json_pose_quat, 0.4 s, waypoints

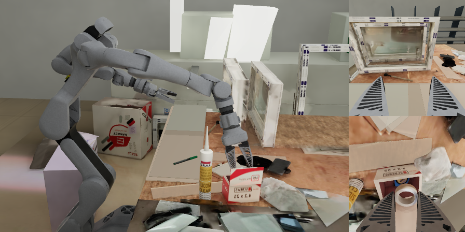R 689 -423 123, 30 -29 -91, 95 19 25, 59. L 340 257 207, 94 0 -35, 0 -100 -1, 119. Camera 544 -1768 840, -9 93 -34, 100 10 0
{"right": {"position": [0.689, -0.423, 0.123], "rotation": [0.211, 0.637, 0.742, -0.013], "gripper": 0.059}, "left": {"position": [0.340, 0.257, 0.207], "rotation": [0.002, -0.821, 0.002, -0.570], "gripper": 0.119}}

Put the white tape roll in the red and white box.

{"right": {"position": [0.692, -0.429, 0.123], "rotation": [0.211, 0.636, 0.742, -0.011], "gripper": 0.048}}
